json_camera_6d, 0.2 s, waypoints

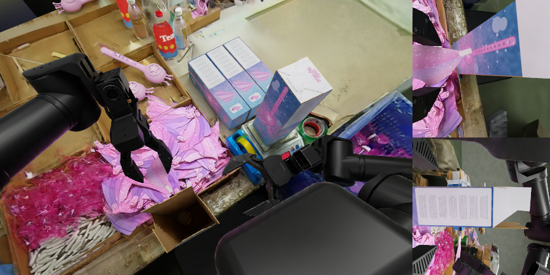R 55 154 534, -89 42 -17, -45 -83 32, 108. L -138 96 549, 22 76 62, -93 34 -9, 64. Camera 780, 0 -36 -93
{"right": {"position": [0.055, 0.154, 0.534], "rotation": [0.006, -0.367, -0.930, -0.452, -0.830, 0.325], "gripper": 0.108}, "left": {"position": [-0.138, 0.096, 0.549], "rotation": [0.282, 0.556, -0.782, -0.935, 0.342, -0.094], "gripper": 0.064}}

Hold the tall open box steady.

{"right": {"position": [0.055, 0.154, 0.534], "rotation": [0.005, -0.367, -0.930, -0.452, -0.831, 0.325], "gripper": 0.108}, "left": {"position": [-0.142, 0.089, 0.532], "rotation": [0.319, 0.506, -0.801, -0.906, 0.412, -0.101], "gripper": 0.024}}
